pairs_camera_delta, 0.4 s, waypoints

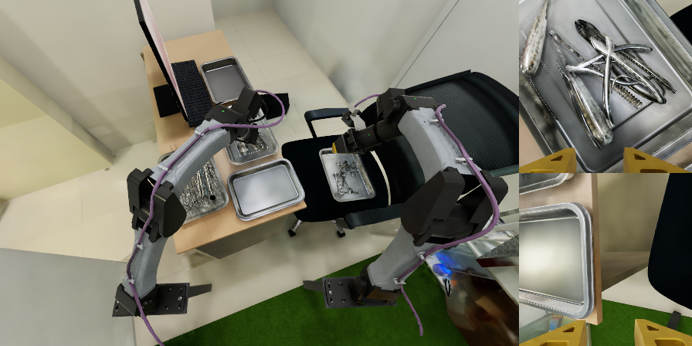R 255 -76 675, -56 25 79, 82 -3 58, 21. L -49 -141 732, 5 -11 99, 96 27 -2, 21. Camera 736, 0 -45 -89

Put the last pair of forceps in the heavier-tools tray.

R: position x=+0 y=+0 z=+0 grip=+1 | L: position x=-2 y=-2 z=-10 rotation rx=+0.3 ry=-0.5 rz=-0.4 grip=+1
